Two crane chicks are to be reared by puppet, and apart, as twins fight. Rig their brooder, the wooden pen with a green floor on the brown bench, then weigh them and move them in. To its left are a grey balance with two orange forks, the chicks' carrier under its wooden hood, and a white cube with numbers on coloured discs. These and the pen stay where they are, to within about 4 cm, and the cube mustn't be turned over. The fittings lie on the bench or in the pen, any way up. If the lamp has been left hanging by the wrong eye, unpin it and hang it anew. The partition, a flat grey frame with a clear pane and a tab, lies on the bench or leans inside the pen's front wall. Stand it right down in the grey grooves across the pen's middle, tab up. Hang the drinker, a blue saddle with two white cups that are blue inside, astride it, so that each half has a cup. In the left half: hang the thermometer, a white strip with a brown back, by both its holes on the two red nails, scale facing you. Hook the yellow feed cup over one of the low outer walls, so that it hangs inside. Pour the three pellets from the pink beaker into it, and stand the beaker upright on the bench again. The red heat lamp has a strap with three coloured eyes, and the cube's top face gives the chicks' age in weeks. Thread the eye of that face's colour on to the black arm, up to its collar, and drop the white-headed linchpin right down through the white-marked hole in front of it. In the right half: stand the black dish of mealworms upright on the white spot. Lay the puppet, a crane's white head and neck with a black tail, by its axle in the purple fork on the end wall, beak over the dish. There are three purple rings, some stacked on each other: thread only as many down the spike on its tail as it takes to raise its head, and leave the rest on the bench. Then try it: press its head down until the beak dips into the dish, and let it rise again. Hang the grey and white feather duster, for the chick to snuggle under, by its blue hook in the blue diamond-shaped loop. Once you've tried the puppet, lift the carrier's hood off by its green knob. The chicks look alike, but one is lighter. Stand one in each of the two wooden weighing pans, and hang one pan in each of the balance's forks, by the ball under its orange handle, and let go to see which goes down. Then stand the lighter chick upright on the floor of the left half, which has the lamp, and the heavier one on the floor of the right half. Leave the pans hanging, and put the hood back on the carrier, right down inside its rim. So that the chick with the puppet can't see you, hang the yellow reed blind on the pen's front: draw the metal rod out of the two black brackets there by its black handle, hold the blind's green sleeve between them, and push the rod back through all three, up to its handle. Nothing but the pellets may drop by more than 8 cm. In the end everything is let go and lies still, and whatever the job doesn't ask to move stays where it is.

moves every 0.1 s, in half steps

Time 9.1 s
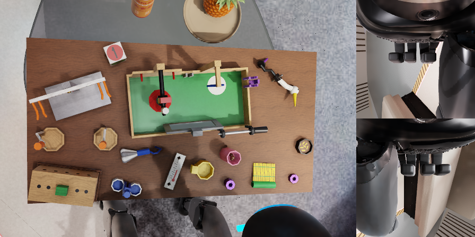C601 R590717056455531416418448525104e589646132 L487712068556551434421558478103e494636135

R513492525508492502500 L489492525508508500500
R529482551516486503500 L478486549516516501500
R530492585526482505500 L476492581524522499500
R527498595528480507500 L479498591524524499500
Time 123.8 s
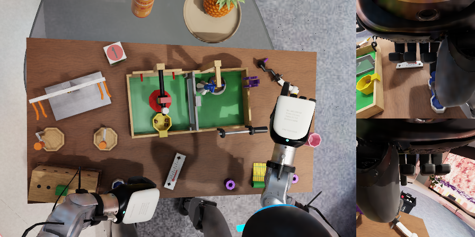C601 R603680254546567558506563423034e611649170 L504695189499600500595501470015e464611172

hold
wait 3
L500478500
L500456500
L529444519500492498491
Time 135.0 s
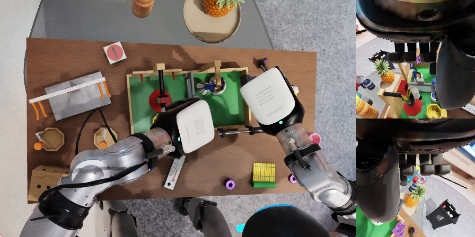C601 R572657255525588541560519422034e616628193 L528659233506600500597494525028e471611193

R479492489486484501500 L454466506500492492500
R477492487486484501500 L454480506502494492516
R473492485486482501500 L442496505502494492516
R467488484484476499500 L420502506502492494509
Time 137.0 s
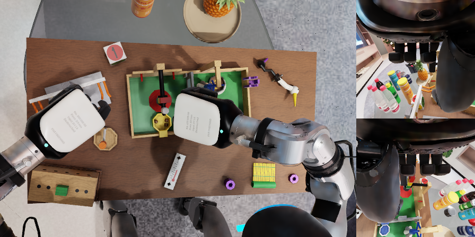C601 R538656241507597524599496488034e594621212 L485659244522593528584467543044e466610183

R448500493494478504500 L494494502
R446498499496482506500 L496496502
R444496501498482508500 L498496500
R454494500498486506500
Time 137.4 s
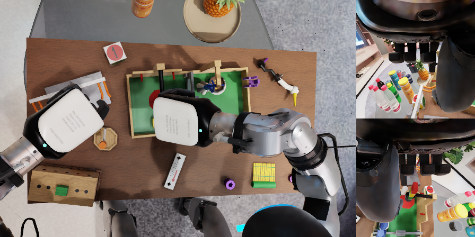C601 R530658241504597524600496498034e587620214 L484658244522593528584467544044e466609183

R470490500498490506500
R478496499498494506500
R482500501498496506500
R480502501498496506500
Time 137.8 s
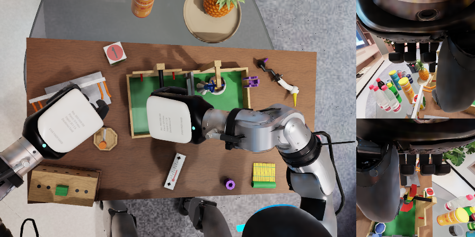C601 R527660242503597525600497501034e584620215 L484658244522593529584467544044e466609182

R480502499498496506500
R480500499498496506500
R480500497498496506500
R480500497496496506500
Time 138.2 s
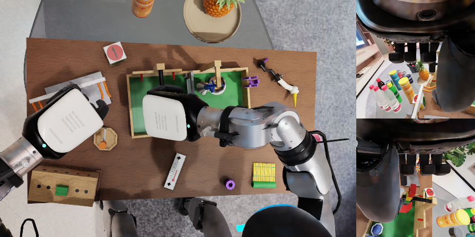C601 R526662243503597526600497502034e582620215 L484658244521593529584467544044e466609182

R484496497496496508500
R486492495496496506500
R486486493496498506500
R490486495496500506500
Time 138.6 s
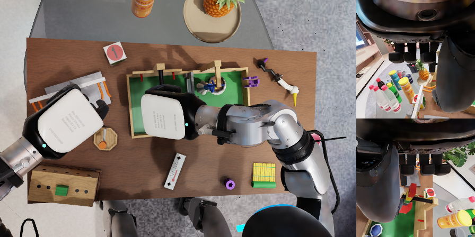C601 R525663244502597525600497503034e582620215 L484658244521593529584467544044e466609182

R488484493498498506500
R486482493498498506500
R488484493498498506500
R492488494
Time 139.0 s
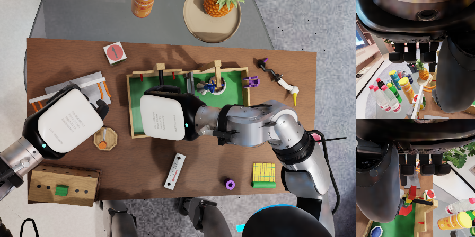C601 R524662243501597525600498503034e582620215 L484658244521593529584467544044e466609182

R494492496
R496496500
R498498500
hold
hold
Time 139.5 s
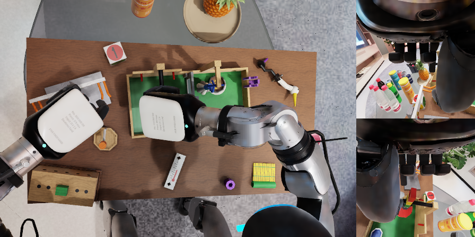C601 R524661243500597525600499504034e582620215 L484658244521593529584467544044e466609182

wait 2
R500510500
R500518498
R500524500
R500518500
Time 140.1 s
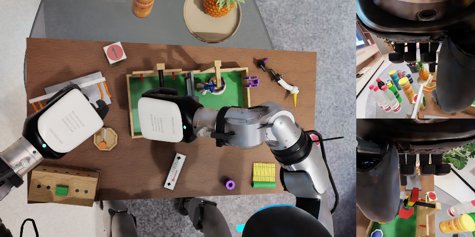C601 R523664242499597524600500504034e582621215 L484658244521593529584467544044e466609182

R500516504
R500518504
R502522506
R504524506
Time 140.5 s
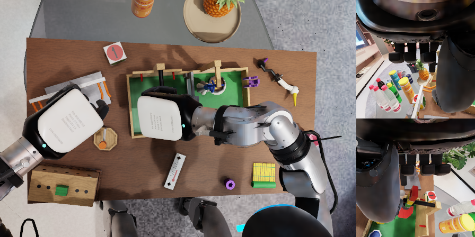C601 R523665243498597525600501503034e582622214 L484658244521593529584467544044e466609182

R504520504
R504516500
R504512500
R504510498498498498464
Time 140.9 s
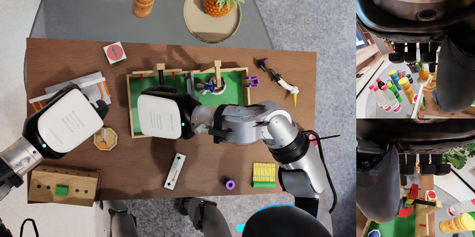C601 R523666243498597525600501503023e582623214 L484658244521593529584467544044e466609182

R504510498498498498464
R504508500500500498494
R504508500500500496494
R504508500500500496494
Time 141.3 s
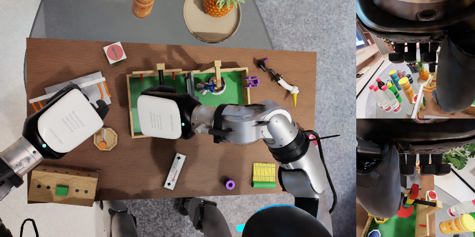C601 R523667243498597525600501504012e582622214 L484658244521593529584467544044e466609182

R504508500
R504506500
R504506500
R504506500
R504506500
R504506500
R504506500
R504506500
R504506500
R504506500
R504506500
R504506500
R504506500
R504506500500500500517
R504506500500500498517
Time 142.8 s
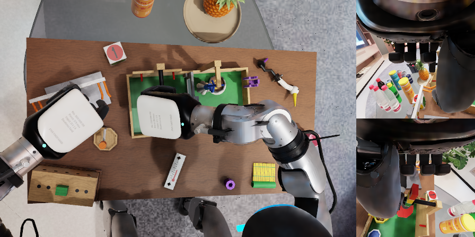C601 R523667243499597525600500504014e581622214 L484658244521593529584467544044e466609182

R502506498500500500511
hold
R494492500
R494490502
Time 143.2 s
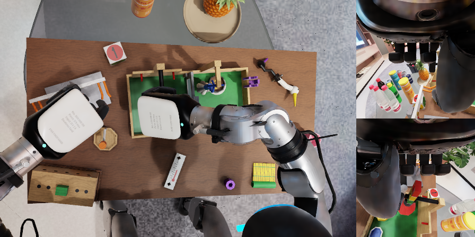C601 R524669243500597524600499504016e582623214 L484658244521593529584467544044e466609182

R496492502
R498494502
R498496500
hold
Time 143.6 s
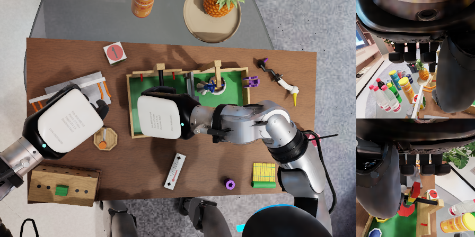C601 R523668243499597525600500504016e582623214 L484658244521593529584467544044e466609182

R500498500500500500481
R500498500500500500481
R500498500500500500493
R500500500498500500493
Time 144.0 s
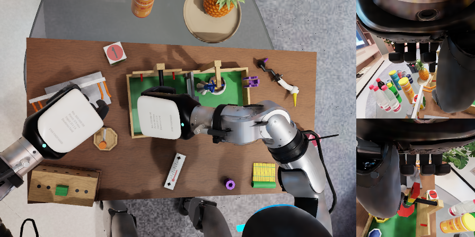C601 R523668243499597525600500504013e582623214 L484658244521593529584467544044e466609182

R500500500498500500493
hold
hold
hold
hold
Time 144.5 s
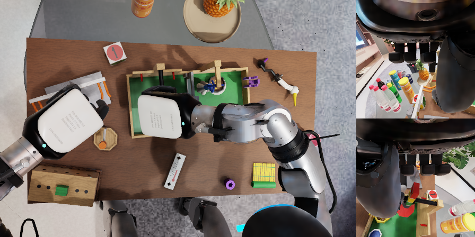C601 R523667243498597524600501504013e581622214 L484658244521593529584467544044e466609182

R500492500
R500482500
R498474500
R498472500
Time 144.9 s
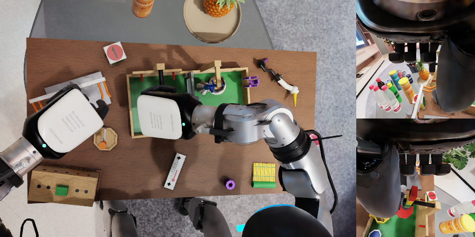C601 R523664243499597524600500505013e581621215 L484658244521593529584467544044e466609182

R510470498500502500493
R518466495
R529480489502504504493
R539496486502504506493
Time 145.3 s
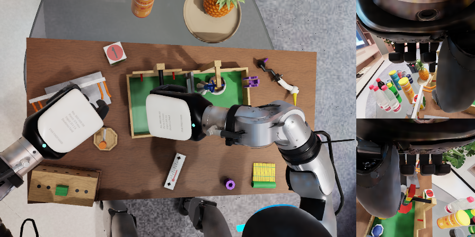C601 R528661243500597525600499501013e585620214 L484658244521593529584467544044e466609183

R547506486502506508493 L528494503498508508500
R547508488502506506493 L558490505497518516500
R544506490502506508493 L579480508497522516500
R550510491502506508493 L582478504497524514496e507482518
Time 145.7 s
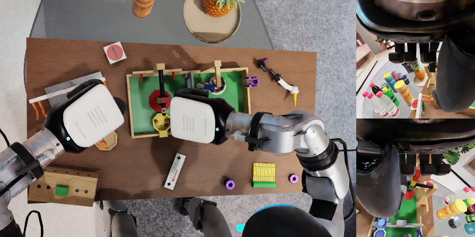C601 R539663242500597526600501496013e596625210 L493655246515595526590476536044e467609184

R560514495502508508493 L580482498495522516500e507478522
R566516497502510508493 L580482498495522518500
R542510498504506506493 L556490497496514508500
R544512504504506506493 L546498496496512508500
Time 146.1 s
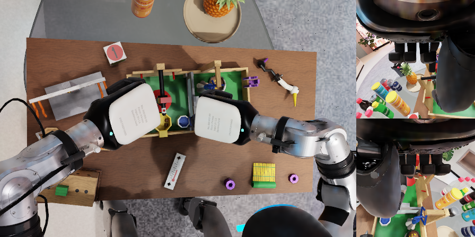C601 R549666241498596527599505490013e606627204 L505652246509597524596485524044e469606188

R554516507502508506493 L546502496497512512500
R575524510502514504493 L560496501499516512500
R550516507502510504493 L546502496498512508500
R551516511502510502493 L538512496498510506500
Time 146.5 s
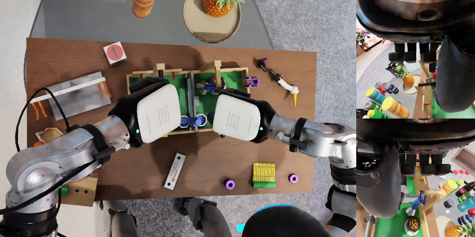C601 R559670242498596528598507484013e611627199 L512651246503597523598493517044e470606192

R559520515500512502493 L540514498498510508500
R579530516500516502493 L550512501500512508500
R557522511500512502493 L536510498500508506500
R557520511500510500493e509508486 L530514498500506504500
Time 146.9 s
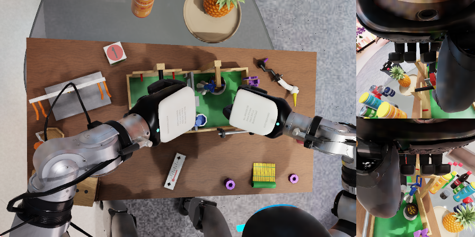C601 R570674244499596528597508477013e614627195 L518654246500597523599498511044e472609196

R563522513500512500493e507506488 L532516500502506504500
R581532516500514498493 L536518502502508506500
R561522511500510498493 L524512505504506506500
R563526509500510496493 L514520509504504504500
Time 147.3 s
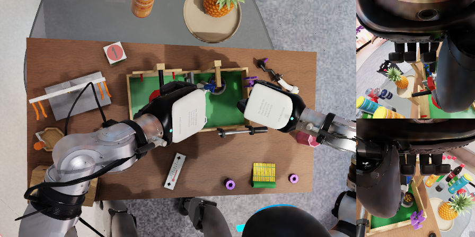C601 R580678247500596528595508471013e615627194 L523657245498597524600500508044e474611198

R571530508500512496493 L513530511
R585536512500516494493 L515536513502504502500
R564528507498512494493 L511526511
R566530503498510492493 L504514508
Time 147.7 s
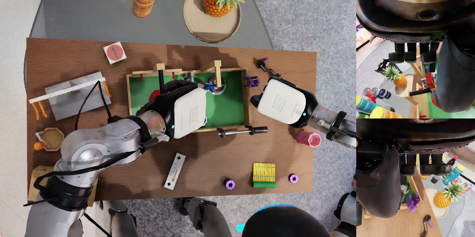C601 R590681250504596529593507465013e616627193 L524662247497597524600501507044e475614199

R570532502498510492493 L504502504
R576538502498510490493 L506498504
R564532501498510492493 L506498504
R558528497498508490493 L506498504
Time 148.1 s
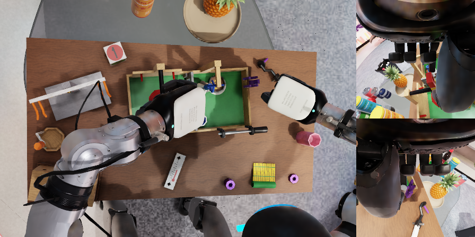C601 R599686251508595529592505460013e616625194 L524662247497597524600501507044e475614199

R550524495500506492493 L508498504
R546522496500504492493 L504498502
R540520496500504492493
R538518492498504492493
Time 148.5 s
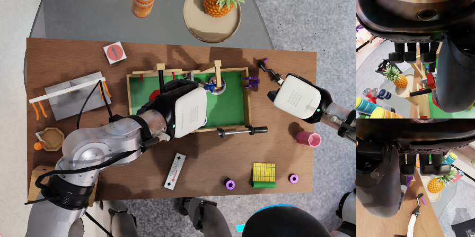C601 R605688252511595530591503458013e616625194 L524662247497597524600501506044e476614199

R530516493498504494493e504486500
R528516493498504496493e502486502
R524518491
R523520489496502498493
